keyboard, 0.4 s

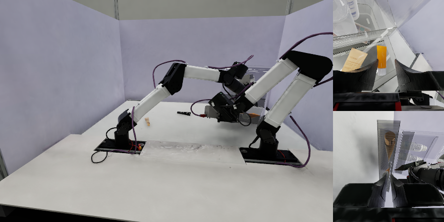R 346 299 853, 28 27 92, 6 -96 27, 8. L 450 264 897, 81 52 28, 52 -39 -76, 51. Camera 403, 0 32 95, 100 0 0

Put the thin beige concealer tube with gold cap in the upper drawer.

R> x8 L> a47 r9 w6 i1 q5 j2
